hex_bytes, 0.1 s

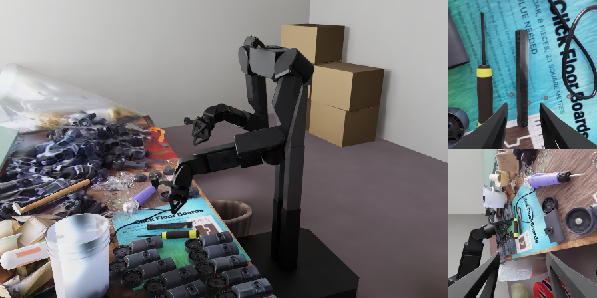R -131 580 1716, -44 43 -79, 4 89 46, 55. L -181 710 1313, -27 96 -3, -9 1 100, 37. Base. Camera 796, 0 34 94, 100 0 0

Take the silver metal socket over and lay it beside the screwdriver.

8008008008008008007068047F77C88008008009E2800800800
